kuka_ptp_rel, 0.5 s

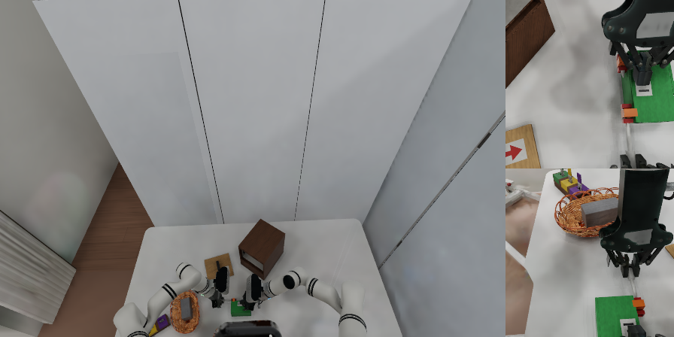R joints 47 99 -143 -68 93 40 -58, 305 32 61, 1 62 -78, 100 -2 0, 0. L joints -40 -99 120 74 119 75 234, 323 129 46, 0 -25 -97, -100 1 -1, 9. Camera -48 -35 1271, 69 -1 -72, -4 -100 -3

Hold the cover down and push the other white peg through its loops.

R: PTP_REL {A1 0.04, A2 -0.09, A3 0.00, A4 -0.14, A5 -0.03, A6 0.02, A7 0.14}
L: PTP_REL {A1 -1.11, A2 -1.31, A3 0.38, A4 -0.42, A5 0.76, A6 0.00, A7 -1.43}
L: GRIP(0.0)
